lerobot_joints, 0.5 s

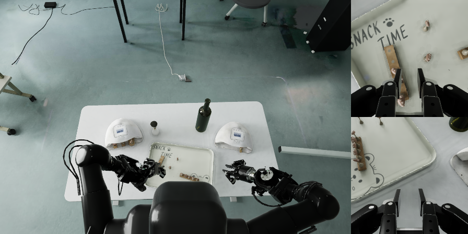R joints 68 -64 -29 97 68 9 -14, 312 -263 93, 37 53 -76, 82 -58 0, 29. L joints -93 16 42 -107 -125 -7 -27, 328 89 70, 36 -31 -88, -64 -77 1, 25. Camera 13 0 1235, 47 1 -88, 2 -100 0
{"right_j1.pos": 67.7, "right_j2.pos": -64.0, "right_j3.pos": -29.4, "right_j4.pos": 97.2, "right_j5.pos": 68.2, "right_j6.pos": 8.6, "right_j7.pos": -14.4, "right_grip.pos": 33, "left_j1.pos": -92.9, "left_j2.pos": 16.4, "left_j3.pos": 41.6, "left_j4.pos": -106.6, "left_j5.pos": -124.8, "left_j6.pos": -6.7, "left_j7.pos": -26.7, "left_grip.pos": 29}

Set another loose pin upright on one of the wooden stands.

{"right_j1.pos": 67.7, "right_j2.pos": -64.0, "right_j3.pos": -29.4, "right_j4.pos": 97.2, "right_j5.pos": 68.2, "right_j6.pos": 8.6, "right_j7.pos": -14.4, "right_grip.pos": 35, "left_j1.pos": -93.5, "left_j2.pos": 10.7, "left_j3.pos": 41.7, "left_j4.pos": -102.2, "left_j5.pos": -120.5, "left_j6.pos": -2.8, "left_j7.pos": -21.7, "left_grip.pos": 30}
